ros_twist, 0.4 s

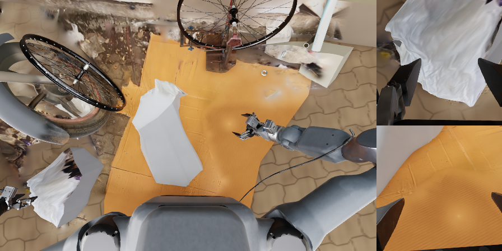R 413 -219 232, 37 62 -70, 87 -49 3, 101. L 50 791 230, 22 -4 -98, -15 -99 1, 66. Camera 153 0 1319, 22 2 -97, 1 -100 -2

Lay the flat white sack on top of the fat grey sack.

right_twist: {linear: {x: 0.000, y: 0.000, z: 0.000}, angular: {x: 0.00, y: 0.00, z: 0.00}}
right_gripper: {position: 0.101}
left_twist: {linear: {x: -0.006, y: 0.021, z: -0.007}, angular: {x: 0.00, y: 0.00, z: 0.01}}
left_gripper: {position: 0.066}
